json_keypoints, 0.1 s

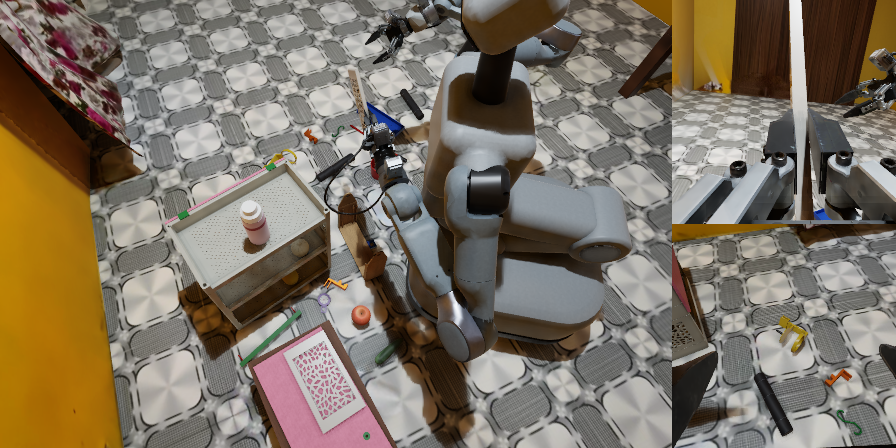R 302 -449 534, 77 31 -57, 39 -92 2, 101. L 267 -105 600, 44 -88 14, -89 -42 15, 9. Camera 208 707 1366, 9 -49 -87, -98 -18 0
{"right": {"points": [209.7, -485.8, 602.3, 278.1, -393.1, 533.0, 324.9, -505.1, 535.8]}, "left": {"points": [213.3, 1.2, 583.5, 253.7, -111.1, 602.6, 279.6, -98.8, 598.3]}}

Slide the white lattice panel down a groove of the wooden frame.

{"left": {"points": [211.6, 1.6, 571.0, 256.3, -109.6, 582.8, 274.1, -101.0, 579.8]}}
